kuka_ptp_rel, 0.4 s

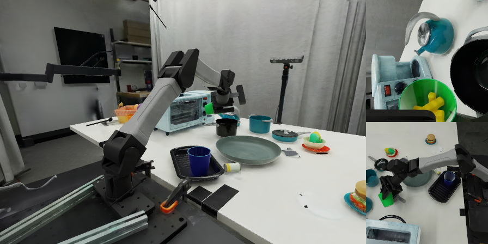R joints 6 141 120 -14 -24 65, 625 170 151, 70 48 -53, -34 -43 -84, 67. Camera -155 -383 327, 68 69 -26, 70 -71 -3

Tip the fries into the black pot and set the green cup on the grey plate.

PTP_REL {A1 -2.04, A2 4.59, A3 7.53, A4 -5.85, A5 -5.68, A6 12.97}
GRIP(61.6)
